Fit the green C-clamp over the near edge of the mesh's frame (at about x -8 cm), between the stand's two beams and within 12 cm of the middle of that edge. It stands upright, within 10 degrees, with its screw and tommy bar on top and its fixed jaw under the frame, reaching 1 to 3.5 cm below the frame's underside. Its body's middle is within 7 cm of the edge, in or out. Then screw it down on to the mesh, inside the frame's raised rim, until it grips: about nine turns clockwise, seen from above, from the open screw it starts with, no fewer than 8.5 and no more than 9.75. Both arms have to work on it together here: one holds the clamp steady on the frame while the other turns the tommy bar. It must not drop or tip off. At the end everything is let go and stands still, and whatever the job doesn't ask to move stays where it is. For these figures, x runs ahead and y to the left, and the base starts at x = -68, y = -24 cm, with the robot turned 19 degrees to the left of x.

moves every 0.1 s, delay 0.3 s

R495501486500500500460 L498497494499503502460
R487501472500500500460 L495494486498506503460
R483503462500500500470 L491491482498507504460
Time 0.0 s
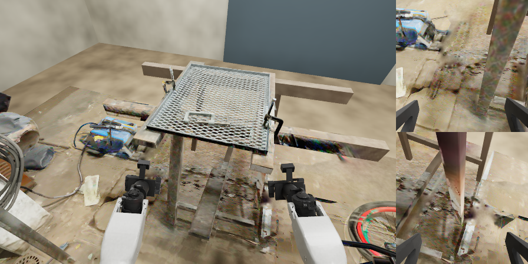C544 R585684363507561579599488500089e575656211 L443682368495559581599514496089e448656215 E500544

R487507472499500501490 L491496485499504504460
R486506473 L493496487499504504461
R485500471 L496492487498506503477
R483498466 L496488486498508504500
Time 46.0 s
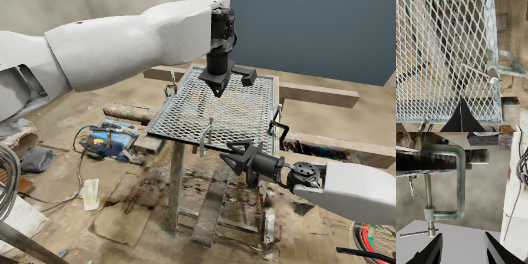C543 R524609351419516556444501417044e661581266 L520583382508598515454517413000e426538314 E500544

hold
hold
hold
hold
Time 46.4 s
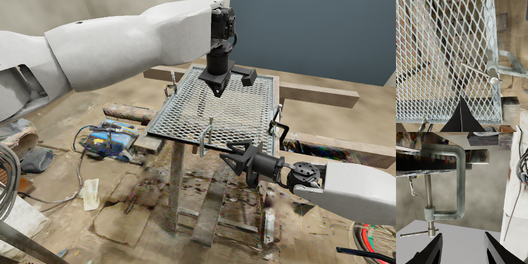C543 R524609351419516556444501417044e661581266 L520583382508598515454517413000e426538314 E500544

done
